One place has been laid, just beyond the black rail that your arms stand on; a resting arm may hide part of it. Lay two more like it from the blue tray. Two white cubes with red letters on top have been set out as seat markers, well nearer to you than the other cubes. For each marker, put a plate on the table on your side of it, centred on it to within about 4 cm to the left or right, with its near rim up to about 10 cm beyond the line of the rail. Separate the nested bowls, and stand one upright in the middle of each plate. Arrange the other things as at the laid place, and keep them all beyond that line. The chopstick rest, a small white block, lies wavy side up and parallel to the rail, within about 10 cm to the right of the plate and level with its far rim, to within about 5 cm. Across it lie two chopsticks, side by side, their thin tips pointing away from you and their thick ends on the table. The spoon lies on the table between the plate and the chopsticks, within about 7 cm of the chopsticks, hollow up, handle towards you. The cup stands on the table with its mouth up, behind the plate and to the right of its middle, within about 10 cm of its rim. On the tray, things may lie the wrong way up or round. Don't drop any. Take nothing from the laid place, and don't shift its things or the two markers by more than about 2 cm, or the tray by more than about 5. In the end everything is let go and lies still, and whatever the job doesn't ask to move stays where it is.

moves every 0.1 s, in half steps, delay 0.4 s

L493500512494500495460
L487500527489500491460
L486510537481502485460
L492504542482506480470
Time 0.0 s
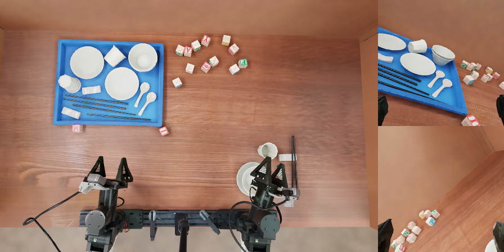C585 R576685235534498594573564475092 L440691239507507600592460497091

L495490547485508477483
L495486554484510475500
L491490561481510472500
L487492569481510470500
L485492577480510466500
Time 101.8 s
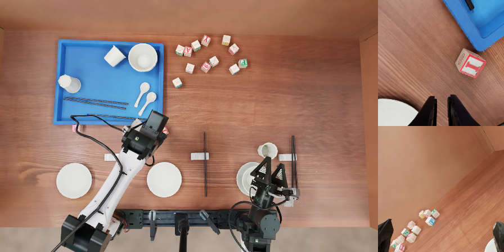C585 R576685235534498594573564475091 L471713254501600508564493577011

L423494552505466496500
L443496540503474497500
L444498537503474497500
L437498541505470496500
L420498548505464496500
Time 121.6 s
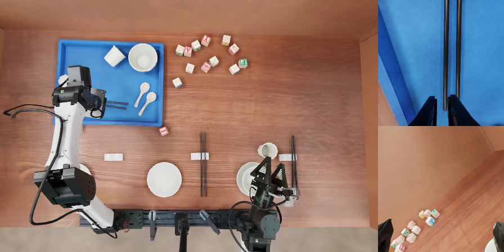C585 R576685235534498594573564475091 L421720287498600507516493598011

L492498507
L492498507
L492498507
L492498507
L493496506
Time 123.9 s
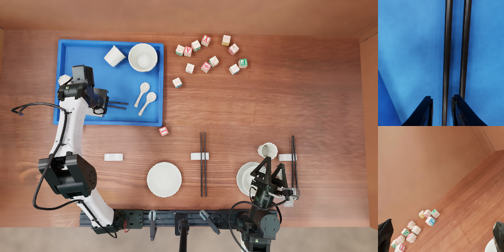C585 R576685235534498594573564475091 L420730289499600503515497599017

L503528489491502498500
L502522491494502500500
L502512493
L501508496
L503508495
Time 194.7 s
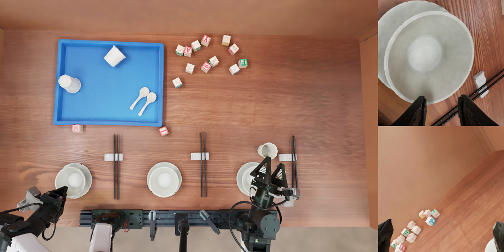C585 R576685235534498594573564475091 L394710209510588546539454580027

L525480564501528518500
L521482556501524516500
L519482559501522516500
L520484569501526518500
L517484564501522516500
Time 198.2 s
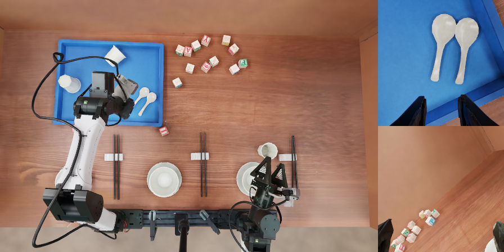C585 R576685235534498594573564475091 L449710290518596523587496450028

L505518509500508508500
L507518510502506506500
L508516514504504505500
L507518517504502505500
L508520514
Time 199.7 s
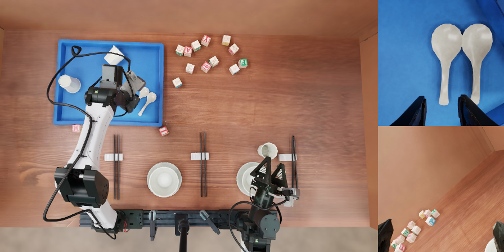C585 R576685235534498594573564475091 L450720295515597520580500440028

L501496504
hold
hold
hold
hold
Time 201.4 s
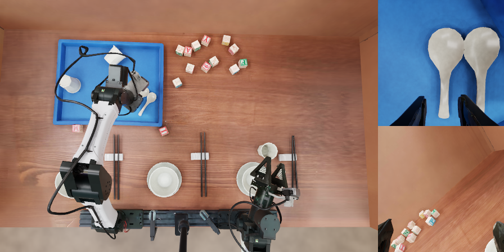C585 R576685235534498594573564475091 L452725296513597519579501439028

L502518499
L502518499498502499500
L503524495
L501528496
L501520496
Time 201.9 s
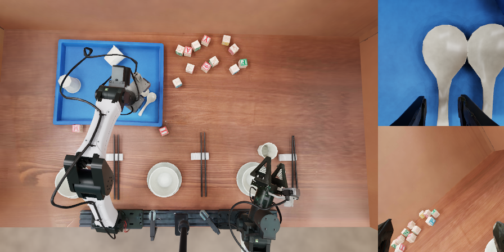C585 R576685235534498594573564475091 L452730296513598516579500438028

L501512496
L502510493
L502510491
L502510491
L502510491
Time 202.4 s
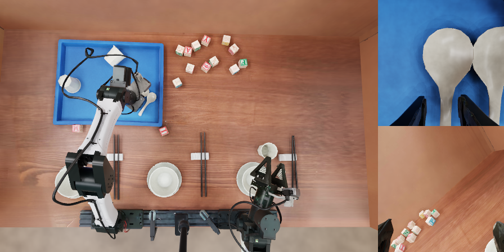C585 R576685235534498594573564475091 L452733297513598516579500438028

L502510491
L502510491
L502510491
L500508494
L501504496
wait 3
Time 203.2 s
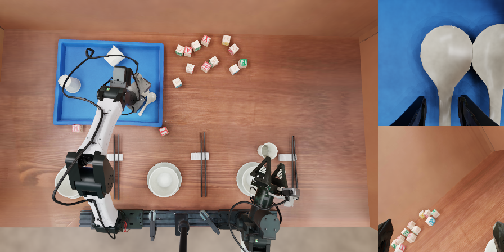C585 R576685235534498594573564475091 L452734296513598515578499438028

hold
L498500501498498501472
L498500501498498501472
L499500502500500500487
L499498502500500500487
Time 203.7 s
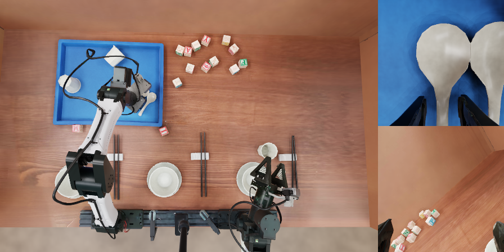C585 R576685235534498594573564475091 L452734296514598515578498438028

L498500501498498501487
L499478504502498501490
L499458511506500500490
L500440508504500501490
L501422510504500501490
L502428520508498500490
L502442527515498500490
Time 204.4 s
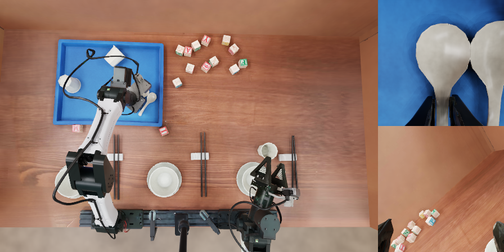C585 R576685235534498594573564475091 L452734295514598514578498438013

L502456522513500500490
L500462515510500499490
L501462516510500499490
L501462516510498499490
L500464515510498499490
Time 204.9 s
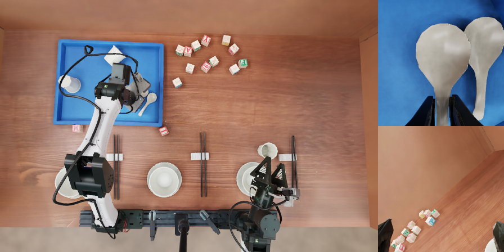C585 R576685235534498594573564475091 L452729294513599510578496438013

L501470510508500500490
L500474506506500500490
L500476506506500500490
L499484504
L501492502
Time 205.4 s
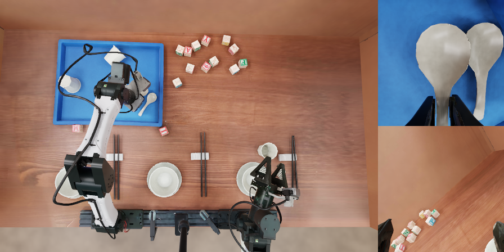C585 R576685235534498594573564475091 L452728295513598511578497438013

hold
hold
hold
hold
hold
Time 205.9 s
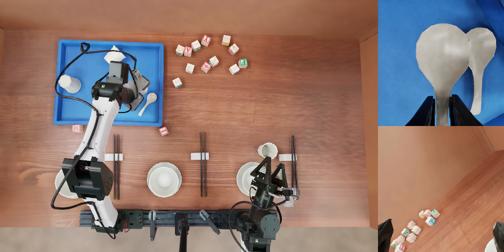C585 R576685235534498594573564475091 L452724296514598514578498438013

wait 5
L501480498
L505456494498496501490
L526454476498492501490
L547464461500486500490
L555478446496484501490
L559496437494482502490
L557508437492478502490
L556510436492476502490
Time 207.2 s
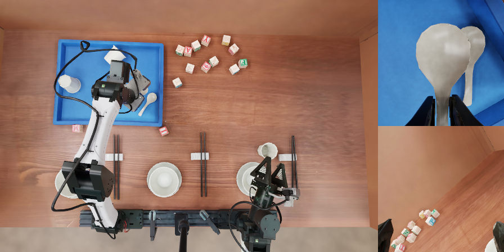C585 R576685235534498594573564475091 L455719294513598513579498439013

L540508451494480502490
L540508451497480503490
L543510448497478503490
L555512438495476504490
L542512450495480504490
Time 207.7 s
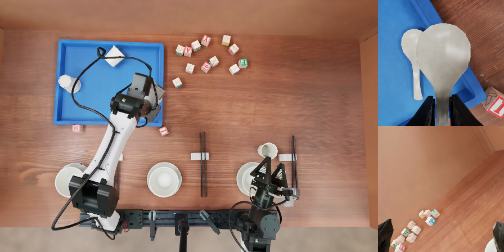C585 R576685235534498594573564475091 L470715283512598514583498445013

L537512449497478503490
L536514446497476503490
L543514435495476506490
L534512446497480503490
L525514443497478505490
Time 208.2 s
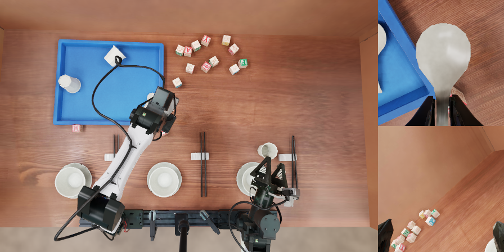C585 R576685235534498594573564475091 L482714274511598515588498452013

L521514436497476505490
L528514425497476505490
L520512440497480505490
L511514438497478505490
L504516430498476507490
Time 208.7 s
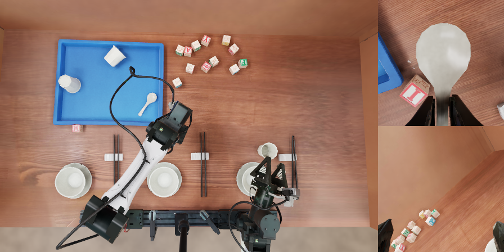C585 R576685235534498594573564475091 L492714264508598516592498461013

L509516416500476506490
L504514434499480504490
L498514436500478506490
L494518431500476506490
L496520416500476506490
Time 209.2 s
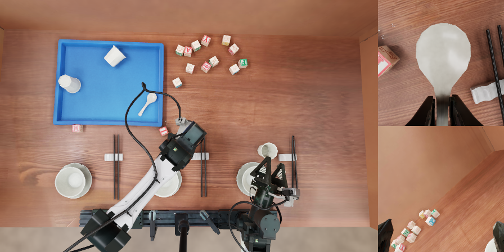C585 R576685235534498594573564475091 L499714250506598516595499470013

L493518433500480506490
L492520438500478506490
L492526431500476508490
L495530418500476508490
L490526436500478508490
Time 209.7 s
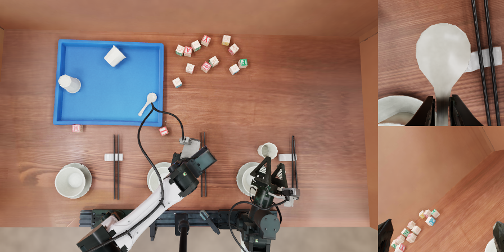C585 R576685235534498594573564475091 L503714234505598517598499478013

L486538444500476508490
L484552444501476510490
L485564434500476513490
L480552454500480513490
L476568474500482515490
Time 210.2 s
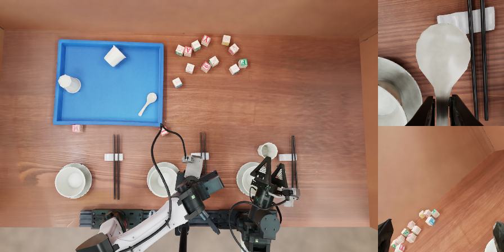C585 R576685235534498594573564475091 L507716220503598518599499487013

L471582488502484514490
L467590487501488516490
L461586487497490520490
L462574492499494517490
L463568496499496517490
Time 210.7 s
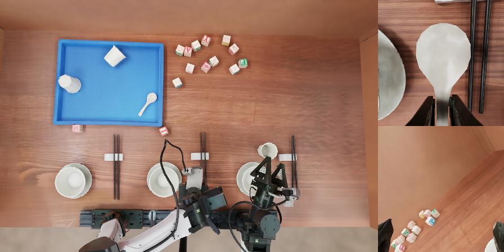C585 R576685235534498594573564475091 L509722210503598519600498497013

L463558496499498517490
L470544498498498515490
L477534499500498513490
L482528501501498510490
L486526502502498508490
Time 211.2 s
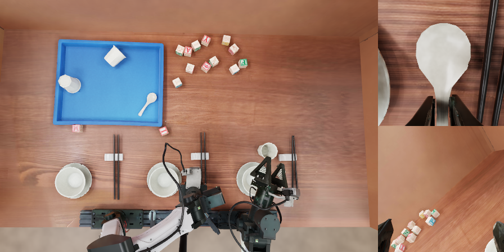C585 R576685235534498594573564475091 L509731209502598519600498501013

L488524503502498508490
L488522503502500508490
L486524502501500510490
L484524503501500510490
L484524503501500510490
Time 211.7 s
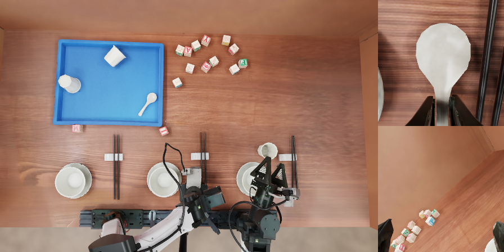C585 R576685235534498594573564475091 L510732210503598519600496501013

L484524503501500510490
L484524503501500510490
L484524503501500510490
L484522501501500510490
L485516500500500508490
L489508499
L491506498
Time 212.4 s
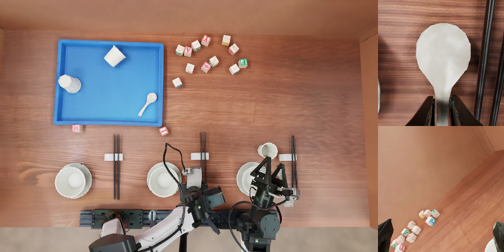C585 R576685235534498594573564475091 L510733210503598520600496501013

L493506498
L493504498
L493504498
L495504497
L495504497
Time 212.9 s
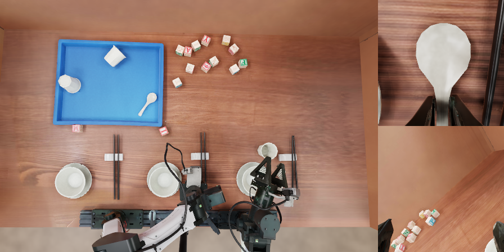C585 R576685235534498594573564475091 L509734210501598521600499501013

L495504497
L495504497
L495504497
L495502497
L496502499
L498502499
L498502499
L498502499
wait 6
L498502499500500500515
L498502499500500500515
L498500499500500500512
L502502499
hold
hold
L511484501498500494500
L522468504501500489500
L529446508502500487500
L534422511504500484500
L531382522503504482500
L540346536505508476500
L546368535506508471500
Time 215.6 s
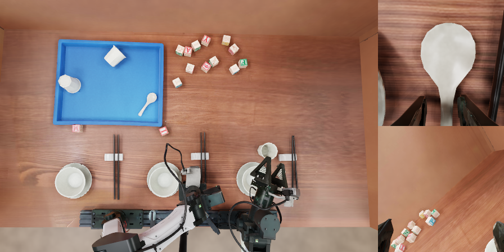C585 R576685235534498594573564475091 L508735210499598521600501501027

L524380562505512474500
L490388580501520483500
L480398595502522485500
L490408593505526480500
L489424584506528484500
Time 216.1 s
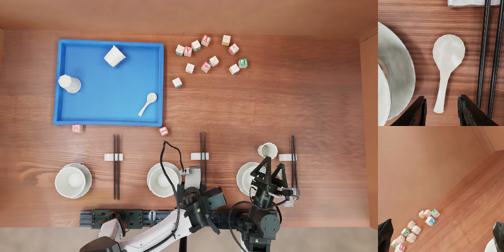C585 R576685235534498594573564475091 L506720212498598520600502498027

L496436564504524484500
L497444568504524484500
L493450575502524487500
L482456587503522489500
L492464571503520489500
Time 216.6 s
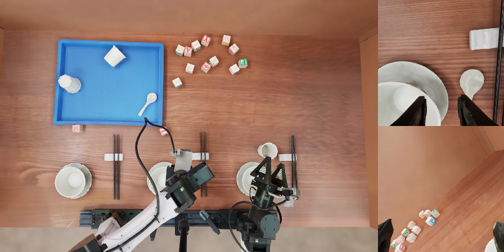C585 R576685235534498594573564475091 L496712227497598517599504490027

L491470569504522491500
L488466579503522489500
L479462592504522491500
L487462577505518490500
L489464576505522490500
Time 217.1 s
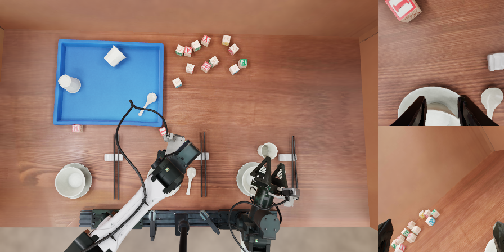C585 R576685235534498594573564475091 L489711239498599515598505481027

L484464582505522490500
L474464595505522490500
L481464578507518490500
L481464578507520490500
L481464583507522490500
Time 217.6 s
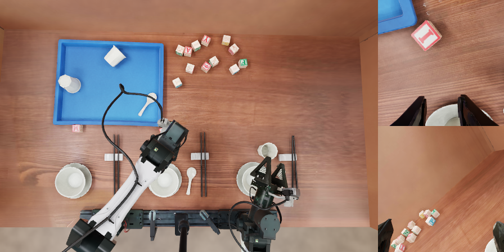C585 R576685235534498594573564475091 L482711251498599512596505472027

L472466596507522490500
L478466580507518490500
L478468580507520490500
L477468584508520491500
L468470597508520491500
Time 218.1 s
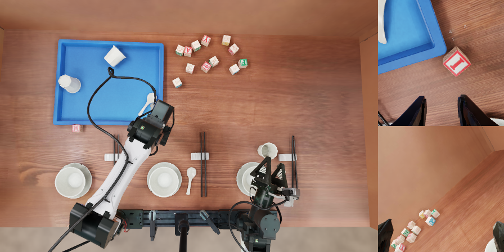C585 R576685235534498594573564475091 L474711264498599510593505463027

L476472580508518491500
L476480580510520491500
L479484579510520491500
L478488581510520491500
L486482560510514491500
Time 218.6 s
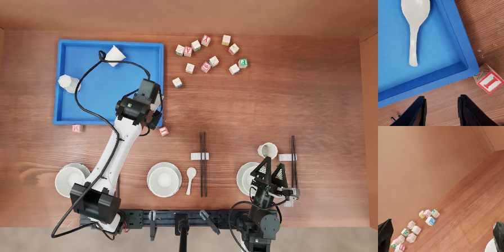C585 R576685235534498594573564475091 L466712277498600507589505455027

L497488538508510491500
L505492524506508492500
L506498521505506490500
L505500517504504491500
L506502519504504491500
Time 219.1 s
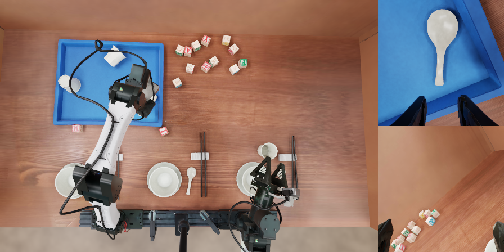C585 R576685235534498594573564475091 L460716286498600505584504446027

L504504522506502492500
L505504524506500492500
L505502524506500492500
L505502524506500492500
L505498524506500492500
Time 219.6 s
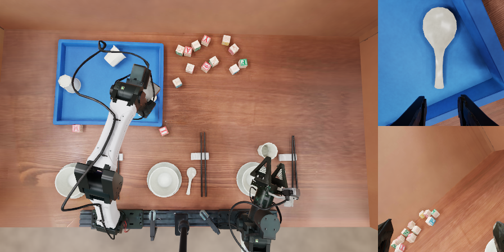C585 R576685235534498594573564475091 L460719286498600503582503444027

L504492522506500492500
L504488522506500492500
L504484522508500491500
L504482522508500491500
L504480522508500491500
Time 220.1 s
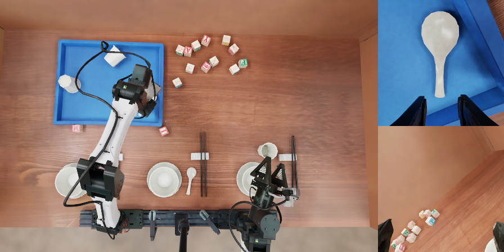C585 R576685235534498594573564475091 L460722287498600503582503443027

L504480522508500491500
L504480522508500491500
L502482522508500493500
L503486516507500496500
L502492508
L501494504
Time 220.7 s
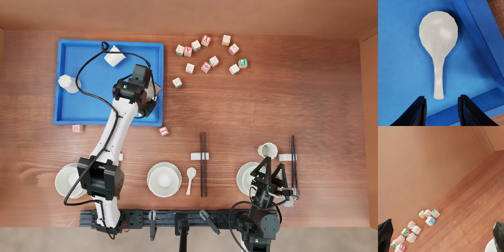C585 R576685235534498594573564475091 L461722287499600502582502443027

L501494502
L501494502
L500496500
L500496500
L500496500
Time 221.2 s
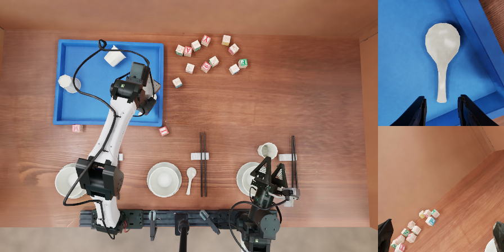C585 R576685235534498594573564475091 L461721290502600505582502443027

L500496500
L500496500
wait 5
L498518499496500501500
L498536499494500502500
L498540499492500502500
L496552495488500503500
L495562491486500502500
L496562493488500501500
L496550493490500503500
L495548489488500503500
L494550487488500501500
L495554489488500501500
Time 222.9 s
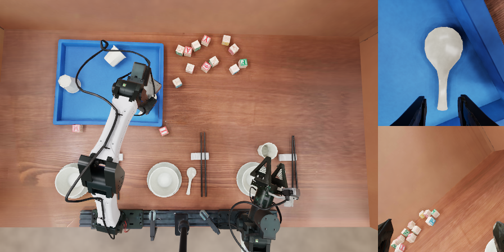C585 R576685235534498594573564475091 L461725291502600505582501443027

L494554487488500503500
L494554485486500502500
L494550485486500502500
L494544485488500503500
L496536487490500503500
